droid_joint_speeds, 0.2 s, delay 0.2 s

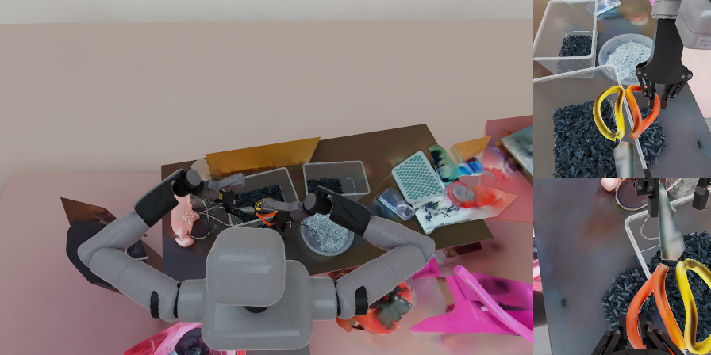R joints 63 61 -79 -121 44 44 37, 316 -48 184, 3 56 -83, 100 -9 -2, 14. L joints -65 60 72 -110 -37 38 -55, 377 78 231, 3 -61 -79, -100 -4 -1, 45. Camera -102 -24 1284, 50 0 -87, -1 -100 0

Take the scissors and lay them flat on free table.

[0.00, 0.00, 0.00, 0.00, 0.00, 0.00, 0.00, 1.00, 0.11, -0.13, 0.03, 0.04, 0.00, 0.02, 0.18, 0.34]
